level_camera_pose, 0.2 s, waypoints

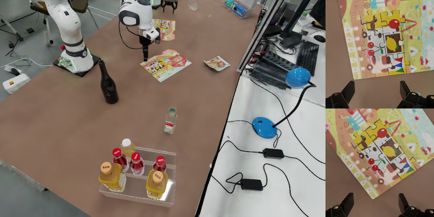R -70 790 967, 0 100 1, 9 1 -100, 80. L 99 792 1575, 1 100 0, -98 1 18, 80. Camera 873, 5 82 56, 100 -6 0
R482698492500600501509501400080 L525698644501600500402501518080

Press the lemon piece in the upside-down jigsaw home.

R483698492500600501509501400080 L525698643501600500402501518080
